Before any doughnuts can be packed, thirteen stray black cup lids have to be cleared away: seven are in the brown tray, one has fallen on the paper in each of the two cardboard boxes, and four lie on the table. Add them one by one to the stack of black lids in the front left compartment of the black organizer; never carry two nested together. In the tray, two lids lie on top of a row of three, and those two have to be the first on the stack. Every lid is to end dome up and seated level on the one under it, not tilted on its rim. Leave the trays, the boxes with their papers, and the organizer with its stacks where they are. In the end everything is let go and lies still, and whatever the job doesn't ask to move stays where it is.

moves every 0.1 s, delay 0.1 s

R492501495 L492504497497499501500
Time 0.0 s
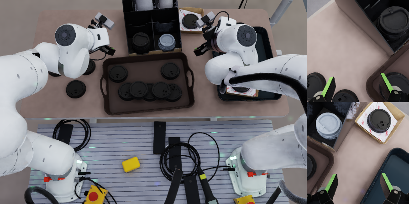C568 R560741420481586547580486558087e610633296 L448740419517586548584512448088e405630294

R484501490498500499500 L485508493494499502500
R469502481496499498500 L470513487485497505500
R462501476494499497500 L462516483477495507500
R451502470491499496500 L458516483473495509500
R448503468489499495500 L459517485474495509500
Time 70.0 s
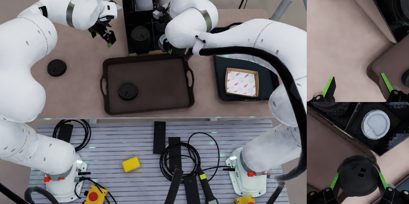C568 R524734413499600501572500569075e596637319 L443740421500600499582500443087e411632312

R445491526 L439515482
R448492524500498499490 L438515481501502499500
R463493518 L437516482500503500500
R474495513 L437515483
R490498506 L441514484
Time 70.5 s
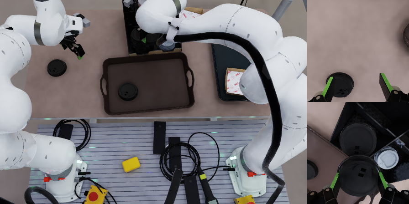C568 R499730424499600500569500572075e584647337 L410748411500600499580499441087e405630302

R497500502 L446513485501502500500
L461509488
L473506492
L489502496
L497501499
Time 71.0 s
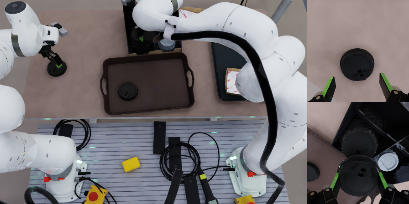C568 R497729425500600500569500572075e582649339 L388753404500600500580500439087e402630299

hold
hold
hold
hold
R490503511 L501510499
R480506521 L502519499500499500500
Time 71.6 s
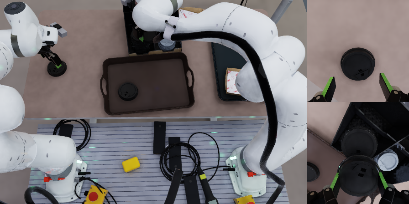C568 R497729425500600501569500572075e581650340 L388753404500600500579500439087e402630300

R476511526 L502527500
R480513523 L502527501
R490511512 L501520501
R497510503 L500514501
R501509499 L500504501500500499480
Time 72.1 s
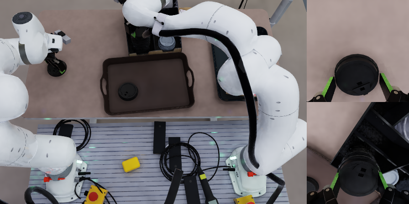C568 R488736434500600500569500572075e574660348 L389765404500600500580500440087e402631306

R500508500 L501500501500500499480
R500506500500499500514 L501498501500500500482
R500504501500499501512 L501499500500500500491
R499501501500500501512 L501500499500500500492
L500500499500500500492
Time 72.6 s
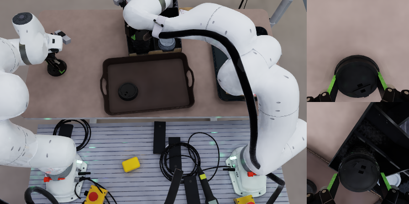C568 R488739434500600500569499573085e574660348 L389765404500600500580500440075e402631307

R500490499
R500481499
R510473496
R519472494
R540483490
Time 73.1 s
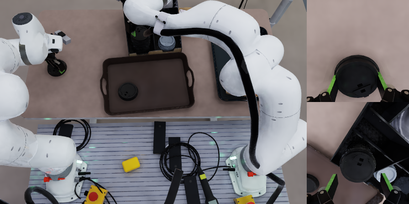C568 R491731434500600501569499572087e576657346 L389765404500600500580500440075e402631307

R555492486
R564500483
R562500483
R560500483
R561501484
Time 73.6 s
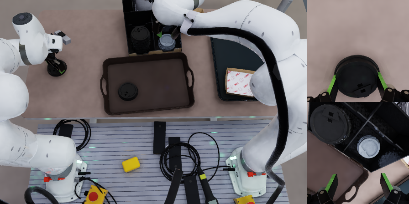C568 R521726428501600500569500572087e592642331 L389765404500600500580500440075e402631307

R556501485500499501500
R551500485
R536500489
R525500493
R509501497
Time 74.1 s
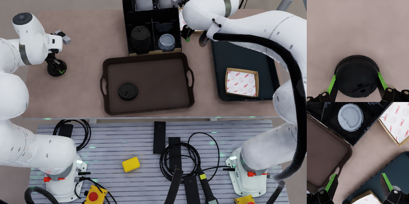C568 R547726422500600500569500572087e601635316 L389765404500600500580500440075e402631307

R502501499
hold
hold
L500490500
L500481500
L503464500
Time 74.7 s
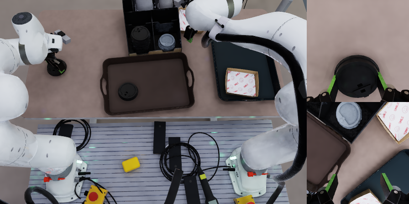C568 R549726421500600500569500573087e602635315 L389763404500600501580500440075e402631305

L506456501
L521459503
L533468505
L550482509
L559487511499498499490
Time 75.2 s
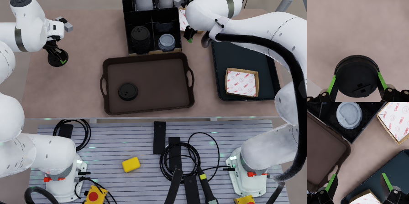C568 R549726421500600500569500573087e602635315 L399744406500600501580501440075e403630295

L564489512
L564489513499498500490
L563488513
L564489513499498500490
L564489513
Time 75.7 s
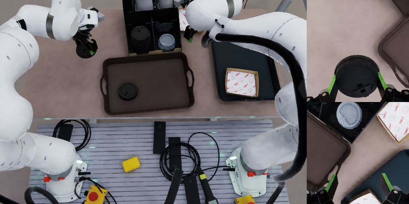C568 R549726421500600500569500573087e602635315 L432738413500600501582501442075e407631302

L564489513499498500490
L564488512
L563488513
L558490513499499500490
L554491512
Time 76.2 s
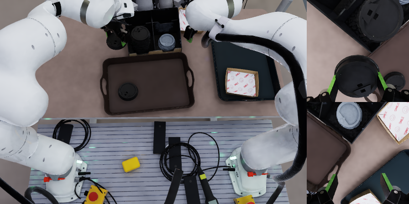C568 R549726421500600500569500573087e602635315 L466732420500600501583500444075e415633314

L540493508
L528494506
L511498503
L503500502
hold
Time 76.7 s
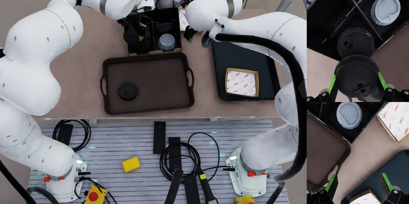C568 R549726421500600500569500573087e602635315 L482729424500600500583500445075e420637323

hold
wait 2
L509503511500499500490
L517505522500498500490
L520510526
L517511522499498500490
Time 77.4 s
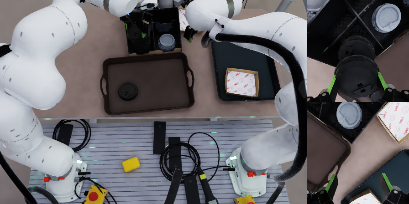C568 R549726421500600500569500573087e602635315 L485731429500600500584500446075e422639328

L508510511
L502511503
L499511499
L500509500
L500506500501500500514
